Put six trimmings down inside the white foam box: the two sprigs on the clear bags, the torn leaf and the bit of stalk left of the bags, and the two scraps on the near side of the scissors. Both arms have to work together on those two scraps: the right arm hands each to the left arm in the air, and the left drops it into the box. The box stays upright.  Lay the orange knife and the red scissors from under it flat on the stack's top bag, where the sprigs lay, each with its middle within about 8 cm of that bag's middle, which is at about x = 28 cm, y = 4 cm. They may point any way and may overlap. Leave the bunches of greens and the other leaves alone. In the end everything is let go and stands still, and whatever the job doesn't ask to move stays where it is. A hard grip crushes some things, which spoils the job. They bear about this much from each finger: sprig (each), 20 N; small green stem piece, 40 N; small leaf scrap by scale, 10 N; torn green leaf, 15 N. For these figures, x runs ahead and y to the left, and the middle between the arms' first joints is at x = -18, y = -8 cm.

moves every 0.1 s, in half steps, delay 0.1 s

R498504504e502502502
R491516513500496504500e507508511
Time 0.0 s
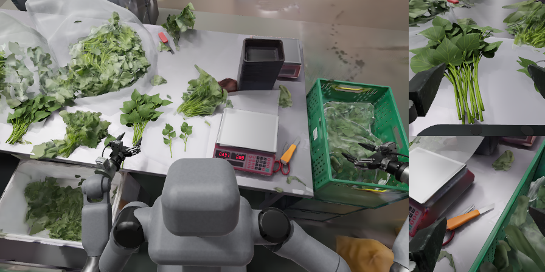C562 R645703345460557572588501548089e625686220 L419741379527527593596499472088e405750225

R480532526501492506500e517518524
R472546541499488510500e524526536
R461556552499482512500e529532551
R448564563499478512500e534534563
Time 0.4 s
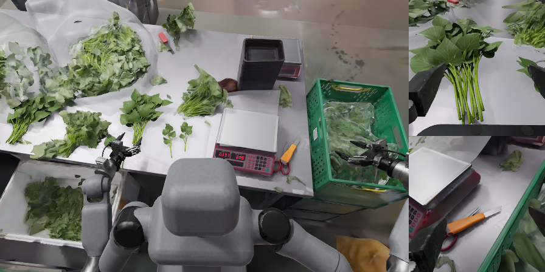C562 R641710351453555569584505554089e629690225 L419741379527527593596499472088e405750225

R435568571499476510500e533532571
R423568576497474508500e534526581
R415568577497470506500e533518591
R411564575496468500500e530508600
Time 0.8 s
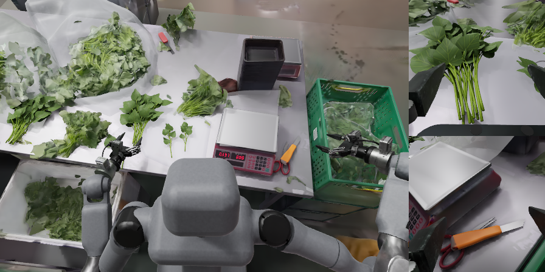C562 R627724365438552558573511568089e635695240 L419741379527527593596499472088e405750225

R412560569494468497500e526496602
R416552565493470493500e520482602
R429546555493470487500e514468599
R444540546494472480500e507456594
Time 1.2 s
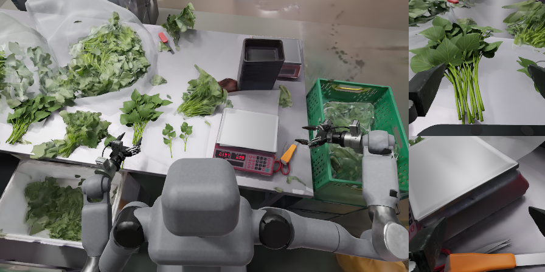C562 R610736379428556541556512582089e640693260 L419741379527527593596499472088e405750225

R462534538494476477500e502446584
R481532528493478475500e496438577
R502520522493482475500e490426565
R524506520495486470500e485418554
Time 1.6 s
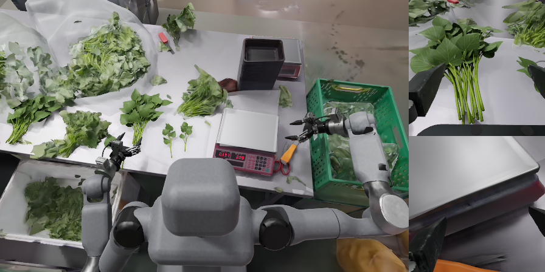C562 R603743386432569526543508590089e640683276 L419741379527527593596499472088e405750225

R538496516497490470500e484422542
R545492510497492472500e483432528
R547490505498496476500e484442518
R543488504500498480500e485450512
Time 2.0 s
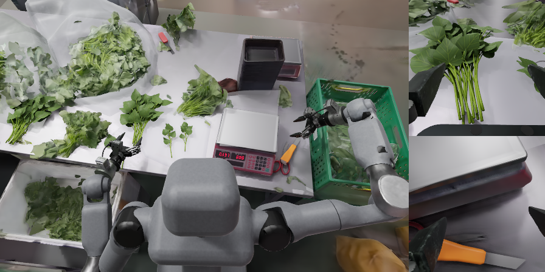C562 R609742389445582519537503593089e637669284 L419741379527527593596499472088e405750225

R536490500501500486500e488462505
R522492500499500492500e492478503
R510496501e496492502
hold
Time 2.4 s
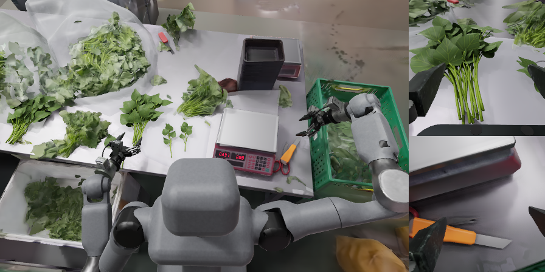C562 R615740389452586519536500593089e635662286 L419741379527527593596499472088e405750225

hold
hold
hold
L510502499501508508472
L518504496502518516472
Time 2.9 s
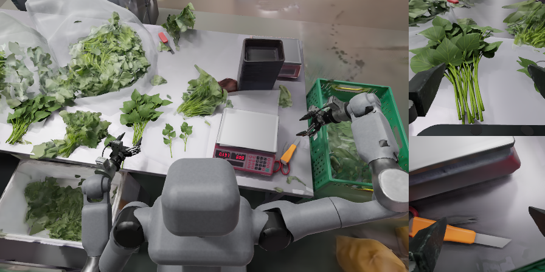C562 R615740389453586519536500593089e635662286 L419741379528527592596500471085e404749225

L522510496500524522480e432442499
L520512496501526526494e424434504
L521512494499528526500
L520510494499526526500
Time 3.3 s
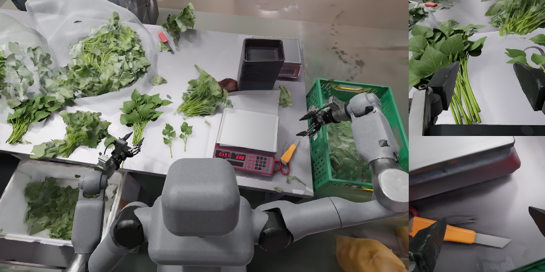C562 R615740389453586519536500593089e635662286 L424743378540531586588515454061e392740226

L518508496501526528500
L518508496503528526500
L516508496501528526500
L514508497501526526500
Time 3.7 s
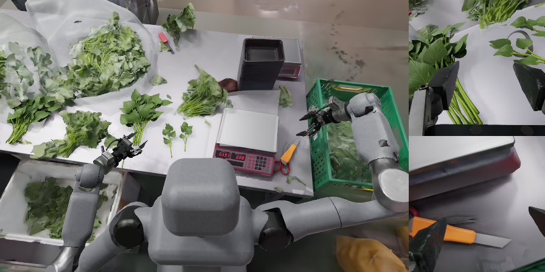C562 R615740389453586519536500593089e635662286 L429744377550539577572531438061e382732231

L516506498503526526500
L516508496501526526500
L516506496501528526500
L516504498503528526500
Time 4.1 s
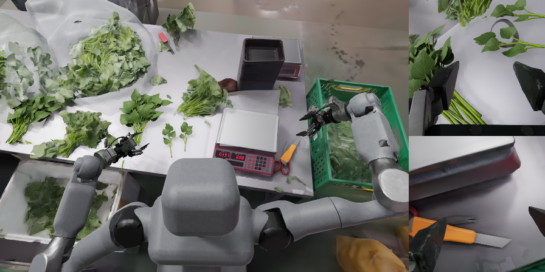C562 R615740389453586519536500593089e635662286 L433746376556549567551544426061e374723239

L514504499503526526500
L514504499501528526500
L514504499501528526500
L514504499503526526500
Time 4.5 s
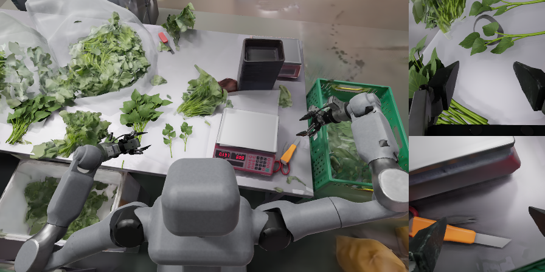C562 R615740389453586519536500593089e635662286 L436747375558559556525552418061e367714248

L516506496503528526500
L516506496501528526500
L514506499501528526500
L516506498501528526500
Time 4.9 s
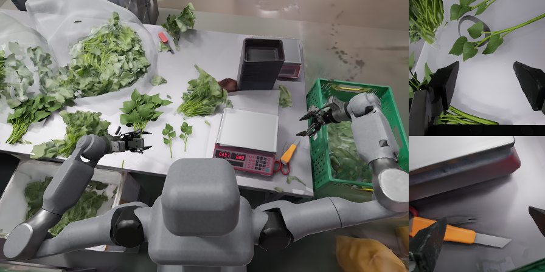C562 R615740389453586519536500593089e635662286 L439748374556569545498555417061e362703258

L514506499501528526500
L514506497503528528500
L514506497503528528500
L518506494501528526500
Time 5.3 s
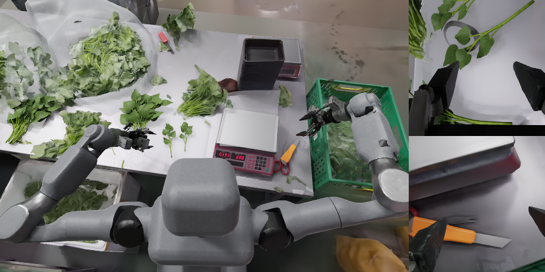C562 R615740389453586519536500593089e635662286 L442749374550579535470553421061e360690270

L516506496501528526500
L516508496501528526500
L516508496501528526500
L516506496501528526500
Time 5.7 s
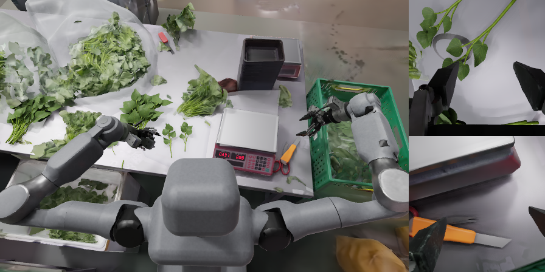C562 R615740389453586519536500593089e635662286 L446750373540588526445546430061e362676282

L516506496503528526500
L518506496503528526500
L520506494501528526500
L520506496501528528500
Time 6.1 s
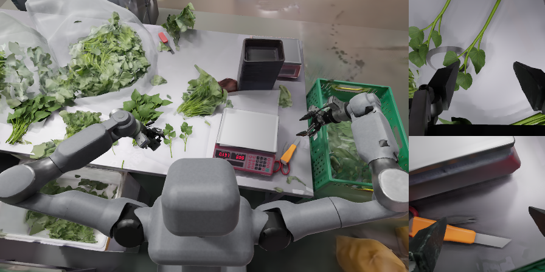C562 R615740389453586519536500593089e635662286 L449751372527594520424534444061e367664294

L520506496501528528500
L522506496501530526500
L522506496502528524500
L520504498502524522500
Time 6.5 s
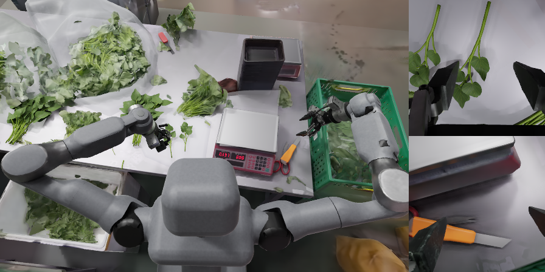C562 R615740389453586519536500593089e635662286 L453753372512598517409518462061e375654306

L514504497499514514500
L512504497499512510500
L512504499501514512500
L512502499501512510500
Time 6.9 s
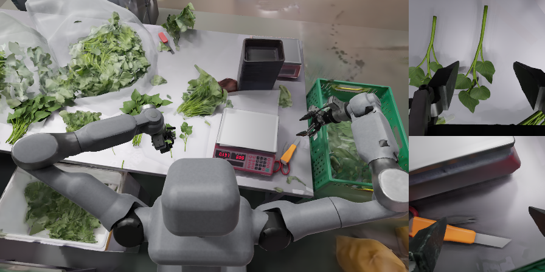C562 R615740389453586519536500593089e635662286 L455753371504599516404508472061e382648313

L510502497501510510500
L510502497501512510500
L510502499501510508500
L506502499499506506500
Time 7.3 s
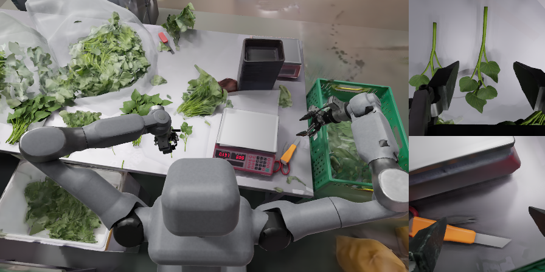C562 R615740389453586519536500593089e635662286 L457754371498599517402501480061e387645317

hold
hold
hold
hold
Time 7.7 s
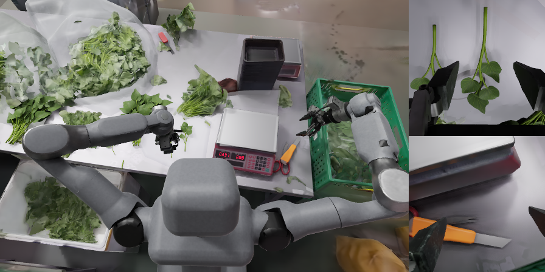C562 R615740389453586519536500593089e635662286 L458754371496599517402499482061e389645319

L500522498500500500495
L500542498500500500495
L497550494498502500490
L497544494500502500490
L498534496500500500490
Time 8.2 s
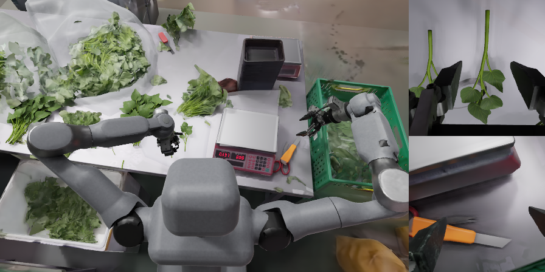C562 R615740389453586519536500593089e635662286 L458761371497598517401500483052e389647321

L498528496498500500490
L498522500500500500490
L498516500500500500490
L498514500500500502490
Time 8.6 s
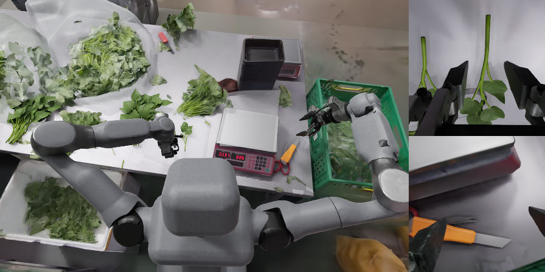C562 R615740389453586519536500593089e635662286 L458766371497598517401500483039e389649323

L498514502500500502493
L498516502
L496514502
L498514502
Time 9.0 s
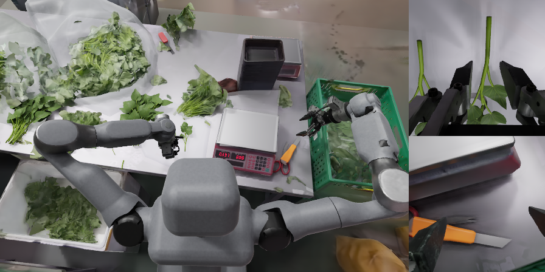C562 R615740389453586519536500593089e635662286 L458768371497598517401499483031e390650325

L498508502500498500495
L498504500500498500495
L498502500500500500490
L498502500500500500490
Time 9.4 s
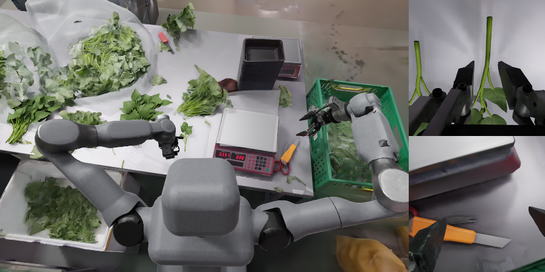C562 R615740389453586519536500593089e635662286 L458769372496598517401500483026e390651325

L498502500500500500490
L498502500500500500494
L498502500500500500495
L498500500500500500495
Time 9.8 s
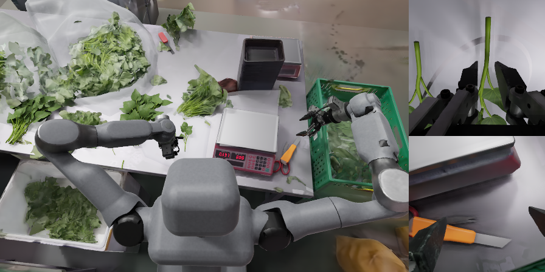C562 R615740389453586519536500593089e635662286 L458769372497598517401500483020e390650325

L500500498500500500505
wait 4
L498480498
L494458499
L479446494500494500500
L467444487500490498500
L452462479498484498500
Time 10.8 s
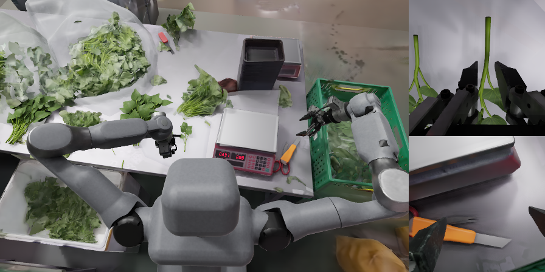C562 R615740389453586519536500593089e635662286 L454762370496599516402499480020e387649319

L443480472498478498500
L439494468496474498500
L439496468496474498500
L439498470496474500500
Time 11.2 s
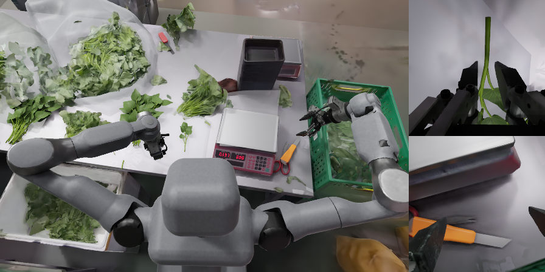C562 R615740389453586519536500593089e635662286 L442758364495599513407499464020e377651307

L439498468496472500500e470514443
L439498468496472498500e472514440
L437498470496472498500
L439498470496472498500
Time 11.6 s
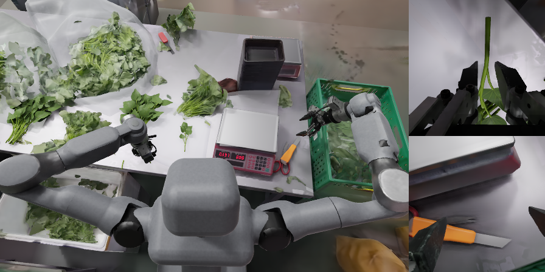C562 R615740389453586519536500593089e635662286 L429758357493599508416498446020e370655295

L441498470496472498500
L439498470496472498500e480526438
L439498472496472498500e484526437
L435496472496470498500
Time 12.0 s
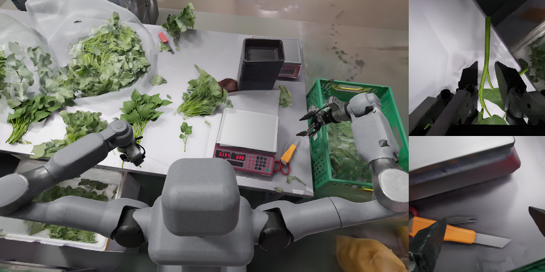C562 R615740389453586519536500593089e635662286 L416758349492600502428496430020e365664283

L437498472496470498500
L439498474498472498500e492530440
L439498476498472498500e502484443
L431494471496470500500
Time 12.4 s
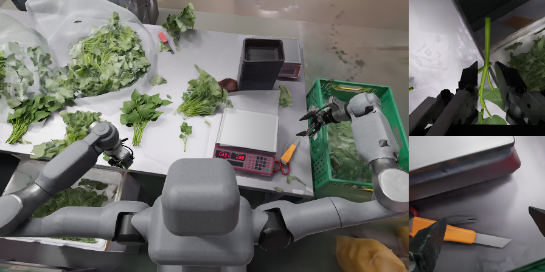C562 R615740389453586519536500593089e635662286 L404759343493600497444494418020e362672271

L431496471496470498500
L429498471496470500500e536398460
L429500469496470500500e541398472
L428506467494474503500
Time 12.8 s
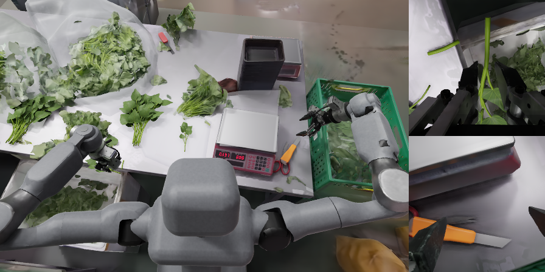C562 R615740389453586519536500593089e635662286 L391758337496600493462492408020e366658262

L431512469496476502500
L435518474498480500500e525456489
L435522474498482500500e524458498
L433530473498484504500
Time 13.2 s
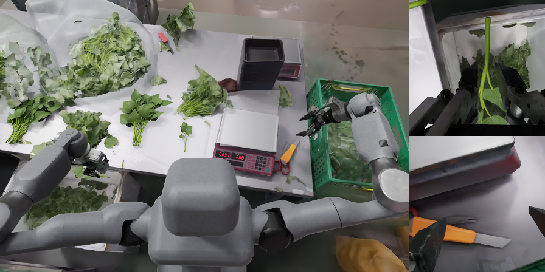C562 R615740389453586519536500593089e635662286 L378761331496600491477490403020e371648258

L439536476500486504500
L444542479500490502500
L444544483502494502500
L450550487502496504500
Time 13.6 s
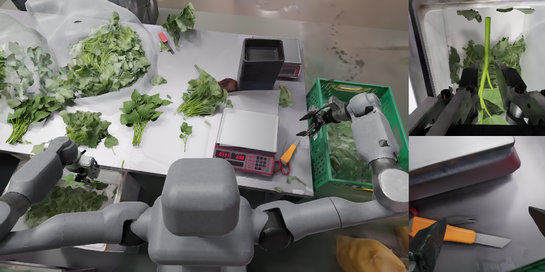C562 R615740389453586519536500593089e635662286 L366769327495599491485490402020e372646259

L455554488502498504500
L459558490504502504500
L459560490504504504500
L465562491502504504500
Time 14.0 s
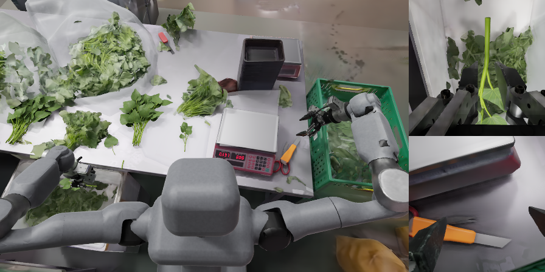C562 R615740389453586519536500593089e635662286 L357781325492600494484493401020e370650260

L467564493503506506500
L469564495505506506500
L469564495504506504500
L469564495504506504500
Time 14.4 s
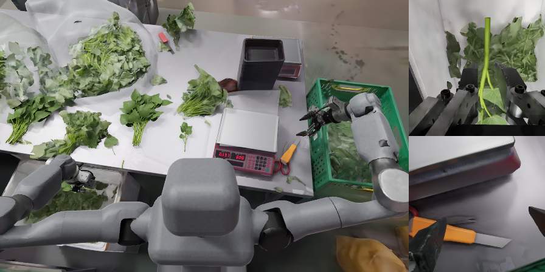C562 R615740389453586519536500593089e635662286 L351794324489599498479496402020e367656263

L471566495502506504500e486532523
L473568495502504504500
L474566497502504504500
L476566496502504504500
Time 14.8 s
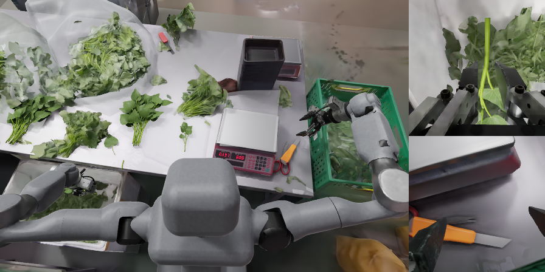C562 R615740389453586519536500593089e635662286 L346808324486599502475498403020e364663267

L480568496502504504500
L482570498
L482570498502502502500
L482568500
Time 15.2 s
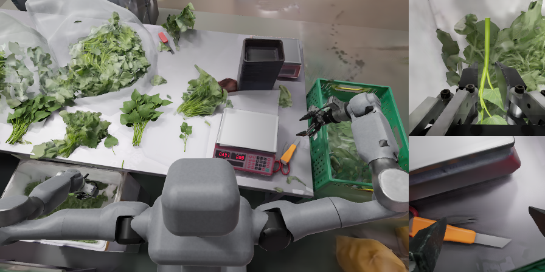C562 R615740389453586519536500593089e635662286 L343822324485599504472499404020e361675269

L483568496
L488570499
L488570499
L490570499
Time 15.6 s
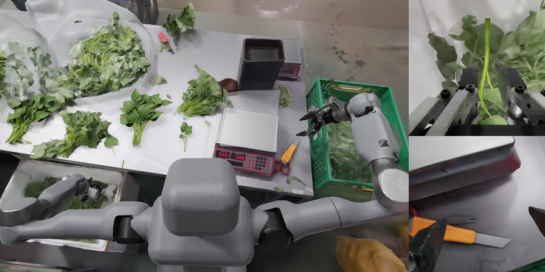C562 R615740389453586519536500593089e635662286 L341837324485599504471500404020e360688270

L488568499
L490570499
L490570499
L490564501
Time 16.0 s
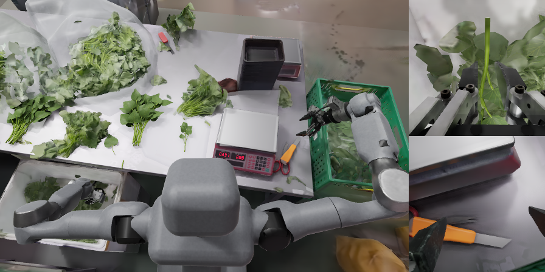C562 R615740389453586519536500593089e635662286 L340852324484599504471500404020e361702271

L488554503
L490536503e511544493
L492528503e509536493
L492526501
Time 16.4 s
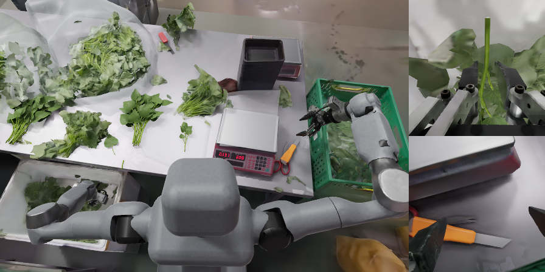C562 R615740389453586519536500593089e635662286 L340862324484599504471499404020e363713272

L492524501
L492516505
L494512503
L496512502
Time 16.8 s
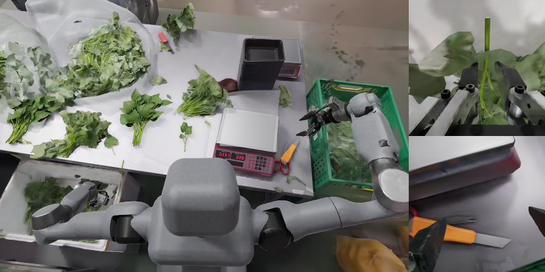C562 R615740389453586519536500593089e635662286 L339867324484599504471499404020e364718272

L496514502
L496514502
L496512502
L496510502
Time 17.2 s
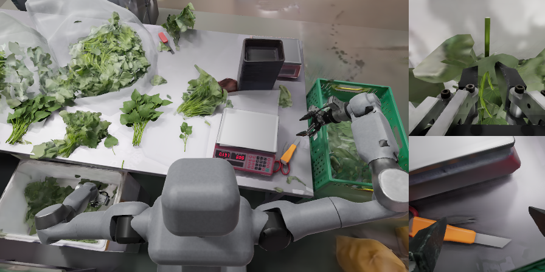C562 R615740389453586519536500593089e635662286 L339870324484599504471499404020e365720272

L496506502
L496500502
L498498502
L498498504
